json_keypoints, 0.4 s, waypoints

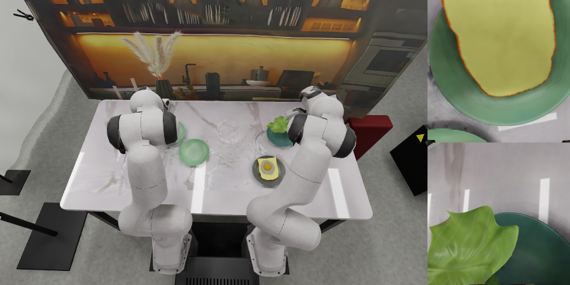R 620 -414 89, 11 60 -79, 4 -80 -60, 8. L 576 279 121, -3 -34 -94, 97 -25 6, 77. Camera -199 -8 1183, 53 3 -85, 2 -100 -2
{"right": {"points": [606.9, -485.9, 184.4, 619.2, -402.5, 97.9, 620.4, -424.9, 81.0]}, "left": {"points": [579.3, 319.6, 233.3, 622.4, 266.6, 123.5, 528.9, 290.8, 117.7]}}

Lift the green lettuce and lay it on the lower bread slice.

{"right": {"points": [608.2, -486.3, 184.4, 620.7, -403.7, 97.3, 621.9, -424.4, 81.7]}, "left": {"points": [589.9, 313.4, 233.7, 627.7, 261.4, 121.2, 532.4, 282.4, 121.8]}}
